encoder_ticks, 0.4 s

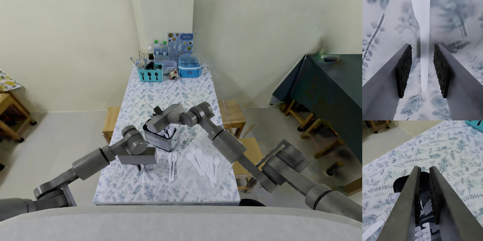R joints 150 -105 -133 -44 33 46 -7, 653 143 215, 58 55 -60, 71 -70 5, 8. L joints -111 -91 144 -83 -17 96 -55, 460 199 25, 0 0 -100, 2 -100 0, 23. Torso joints 359. Base. Head 0 49. Camera 61 2 868, 66 0 -76, 0 -100 0
3753,854,540,1542,2420,2576,1964,8,783,1015,3689,1106,1859,3139,1421,23,359,0,0,2048,2048,2602

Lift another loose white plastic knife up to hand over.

3822,852,580,1548,2453,2721,1976,79,783,1015,3689,1106,1860,3139,1421,23,359,0,0,2048,2048,2600
